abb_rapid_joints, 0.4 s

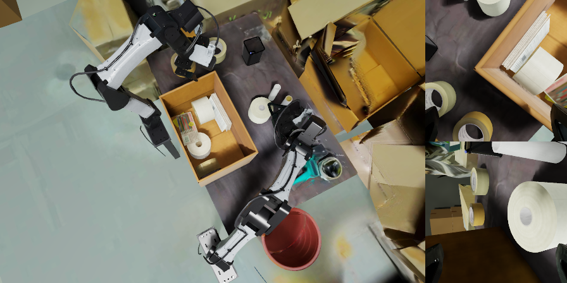R joints 27 133 111 -24 -54 41, 445 72 140, -1 91 -42, 16 -42 -90, 98. L joints 11 76 92 -87 18 63, 255 311 276, 37 -24 -90, -78 -61 -16, 98. Camera 75 -122 1047, 11 22 -97, 89 -46 0
T_ROB_R: MoveAbsJ [27.1,133.4,110.8,-23.7,-54.2,40.8], vmax, fine, tool0;
T_ROB_R: g_MoveTo 98.1;
T_ROB_L: MoveAbsJ [11.4,75.7,92.4,-87.5,17.9,62.7], vmax, fine, tool0;
T_ROB_L: g_MoveTo 97.9;

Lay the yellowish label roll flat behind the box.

T_ROB_R: MoveAbsJ [26.0,129.6,111.1,-25.7,-53.3,41.5], vmax, fine, tool0;
T_ROB_R: g_MoveTo 98.2;
T_ROB_L: MoveAbsJ [-12.1,69.4,83.2,-84.5,1.5,67.1], vmax, fine, tool0;
T_ROB_L: g_MoveTo 98.2;
